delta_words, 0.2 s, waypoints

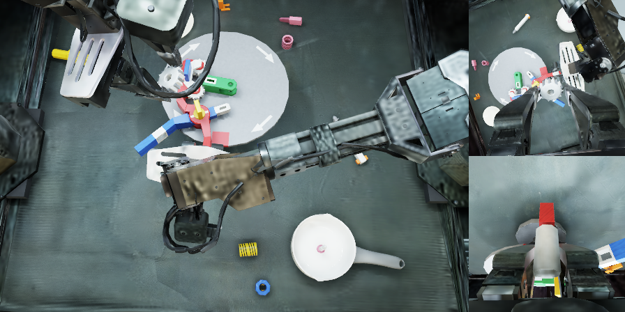R -51 652 231, 5 88 47, -99 0 10, 12. L -77 409 236, 49 87 -5, -27 10 -96, 34. Camera 776, 0 95 33, 100 0 0

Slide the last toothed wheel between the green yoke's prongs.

R right 0 tipaway 0 close 12 L right 45 down 21 away 39 tipaway 1 ccw 3 tipleft 4 close 34
